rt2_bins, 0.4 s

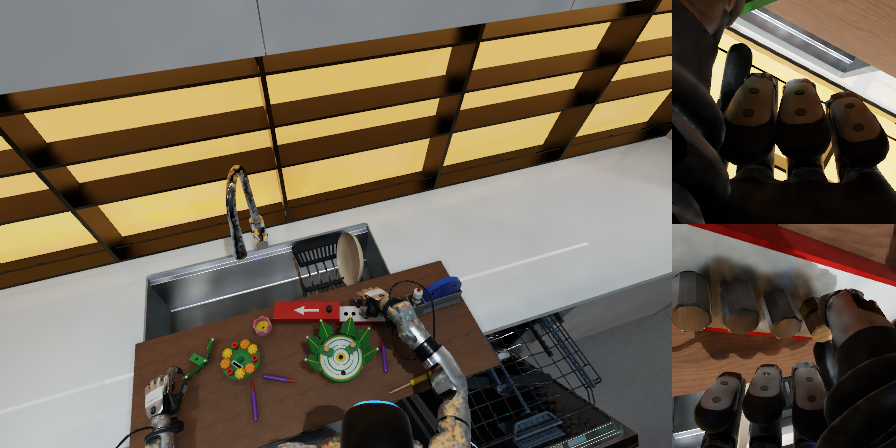R 397 -3 60, -22 45 -86, -91 -41 2, 23, tips 13 -88 144, 10 -122 142, 12 -90 92, 28 -90 92, 44 -95 87. L 200 473 78, 62 -28 -73, 75 50 44, 22, tips -7 96 134, -8 130 134, 0 97 84, 14 99 85, 28 102 82. Camera -56 61 1038, 63 1 -78, 1 -100 -1

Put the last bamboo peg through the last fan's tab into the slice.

0 128 128 122 128 128 128 180 128 128 128 128 128 128 128 128 128 128 128 128 128 128 128 136 124 117 128 128 128 184 128 128 128 128 128 128 128 128 128 128 128 128 128 128 128
